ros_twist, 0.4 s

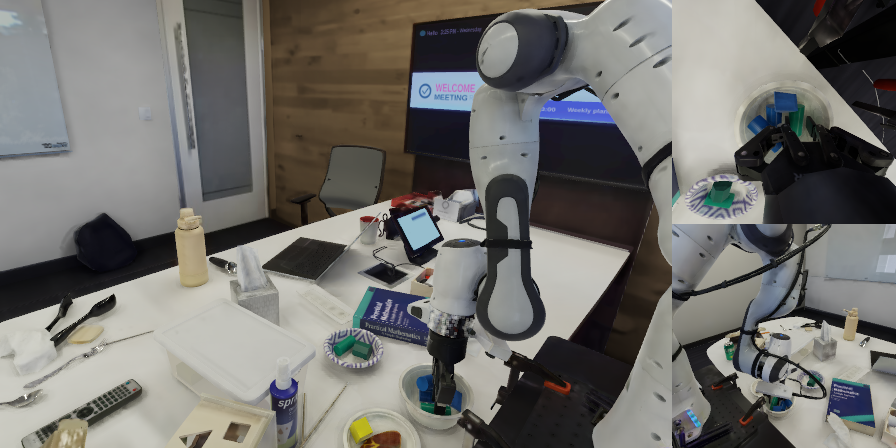R 317 -43 44, -7 11 -99, -55 82 13, 35. Camera 80 551 645, 63 -70 -34, -73 -68 3

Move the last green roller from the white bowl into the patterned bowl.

twist: {linear: {x: -0.002, y: 0.004, z: -0.024}, angular: {x: 0.00, y: 0.00, z: 0.00}}
gripper: {position: 0.035}
